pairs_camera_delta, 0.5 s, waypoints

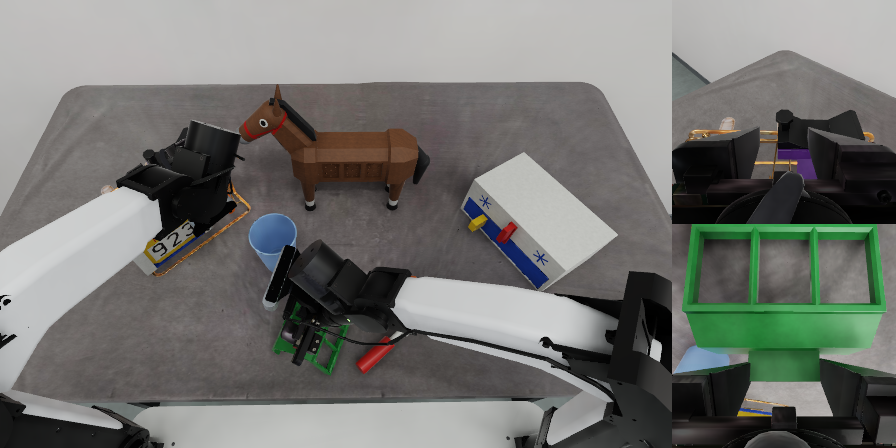R -64 145 642, -52 26 81, -35 80 -49, 56. L -281 -97 616, -63 -33 70, 71 -60 35, 42. Camera 695, 0 -52 -85

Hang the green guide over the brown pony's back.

R: position x=+20 y=-62 z=-44 rotation rx=+2.7 ry=+4.2 rz=+6.4 grip=-41 | L: position x=-10 y=+48 z=-18 rotation rx=+13.2 ry=+22.1 rz=-18.2 grip=+1
